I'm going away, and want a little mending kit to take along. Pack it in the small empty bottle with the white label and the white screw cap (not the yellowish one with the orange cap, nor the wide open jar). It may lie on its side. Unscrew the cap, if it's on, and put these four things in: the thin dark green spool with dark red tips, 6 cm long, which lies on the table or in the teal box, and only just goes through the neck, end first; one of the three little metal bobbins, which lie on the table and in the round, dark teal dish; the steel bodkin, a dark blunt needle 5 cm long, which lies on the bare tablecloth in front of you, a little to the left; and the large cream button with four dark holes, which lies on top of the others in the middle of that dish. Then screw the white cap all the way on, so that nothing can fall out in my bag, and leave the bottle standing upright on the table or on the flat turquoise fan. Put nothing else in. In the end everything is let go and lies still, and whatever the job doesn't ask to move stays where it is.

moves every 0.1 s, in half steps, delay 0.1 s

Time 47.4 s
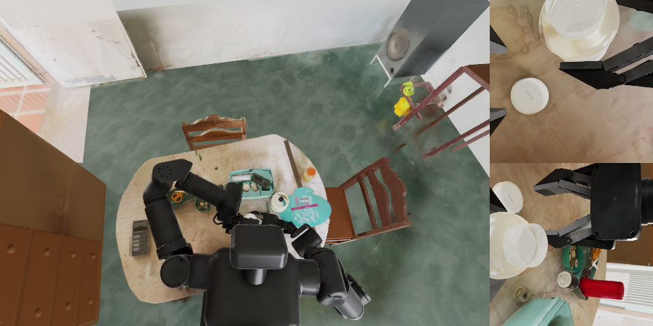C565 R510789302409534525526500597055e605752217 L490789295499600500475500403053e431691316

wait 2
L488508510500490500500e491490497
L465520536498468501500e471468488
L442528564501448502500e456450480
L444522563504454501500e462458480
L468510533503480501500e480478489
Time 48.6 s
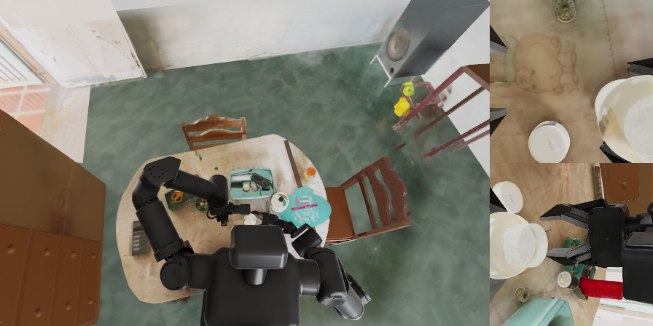C565 R510789302409534525526500597055e605752217 L481793305500600500504500400053e424683313

L500508500500500500462
L499510498500500500473
L499510496500500500492
L501510496
L501512496
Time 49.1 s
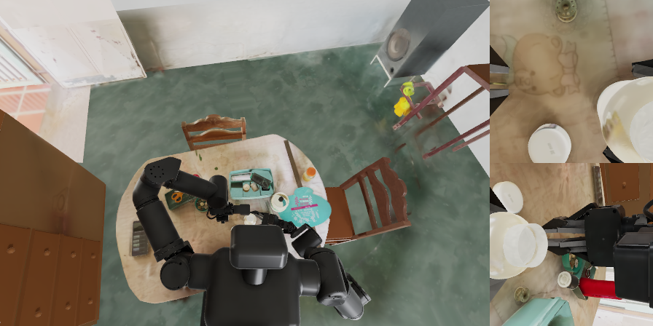C565 R510789302409534525526500597055e605752217 L480795305500600500504500400016e424684313

L501512496
L499510496
L499510498
L501510497
L501510496
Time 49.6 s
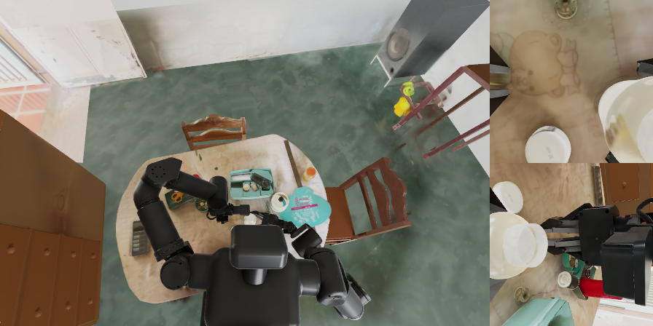C565 R510789302409534525526500597055e605752217 L480797305500600500504500400016e425686314

L501510496
L501510497
L500500500
hold
L500498500
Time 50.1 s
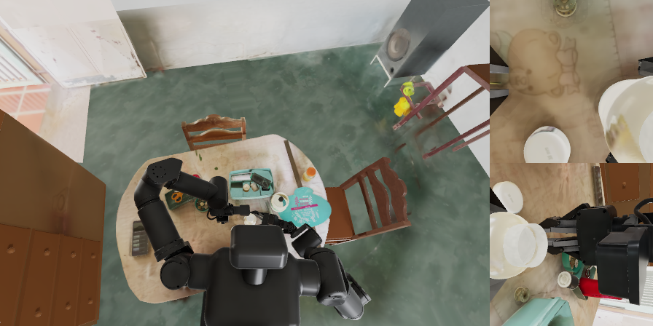C565 R510789302409534525526500597055e605752217 L480797305500600500504500400016e425686314

hold
L500500500500500500484
L499500498500500500484
L499500498500500500493
hold
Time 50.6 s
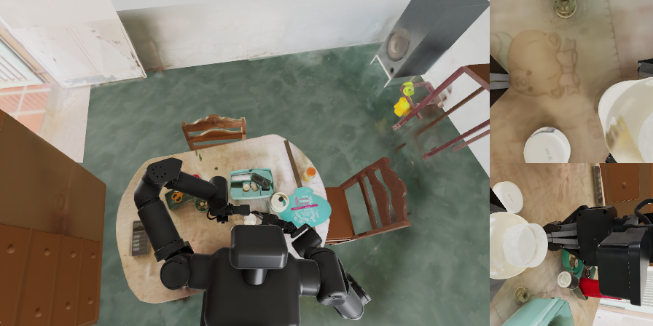C565 R510789302409534525526500597055e605752217 L480797305500600500504500400001e424686313

hold
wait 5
L512468498498500488500
L524434497499502477500
L537430505503504468500
L540446502503504463500
